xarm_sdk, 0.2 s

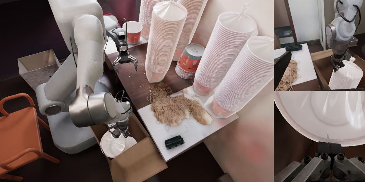R 14 -479 -110, 2 -16 -99, -13 98 -16, 0. L 144 -242 221, -25 -96 -16, -97 25 0, 100. Camera -90 -791 919, 27 49 -83, 89 -45 2
right.set_servo_cartesian([13.9, -479.5, -110.1, -171.0, -0.1, -172.6])
right.set_gripper_position(0)
left.set_servo_cartesian([143.5, -242.5, 220.6, -179.3, -80.9, -105.1])
left.set_gripper_position(850)

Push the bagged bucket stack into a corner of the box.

right.set_servo_cartesian([3.4, -492.7, -111.1, -170.8, -1.3, -172.7])
left.set_servo_cartesian([143.4, -242.6, 220.6, -178.8, -80.9, -105.6])
